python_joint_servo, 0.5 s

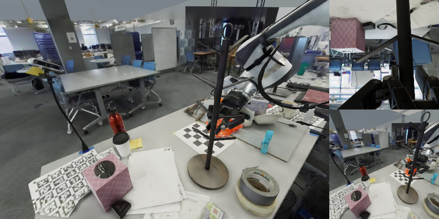R joints 1 33 -16 -99 68 95 -134, 632 89 231, 0 89 -46, -100 1 1, 29. Camera 428 455 517, 71 -54 -46, -63 -78 -5
arm.servo_j([0.023, 0.583, -0.285, -1.736, 1.192, 1.651, -2.345])
arm.gripper.move(0.029)

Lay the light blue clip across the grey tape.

arm.servo_j([0.026, 0.581, -0.289, -1.738, 1.190, 1.662, -2.343])
arm.gripper.move(0.060)
